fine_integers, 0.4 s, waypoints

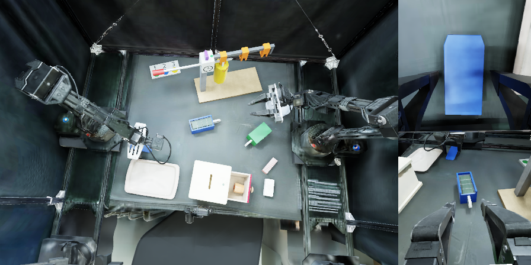R 87 -164 170, -18 95 -25, 98 19 2, 33. L -62 293 17, 0 -1 -100, -100 9 0, 64. Camera -275 21 1054, 27 2 -96, 7 -100 0
8690,-16440,16995,-12255,-14982,-9712,3290,-6186,29338,1701,21126,-23164,71,6369

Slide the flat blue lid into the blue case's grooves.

8593,-16518,16721,-12353,-14933,-9583,3406,-6186,29338,1701,21126,-23164,71,937
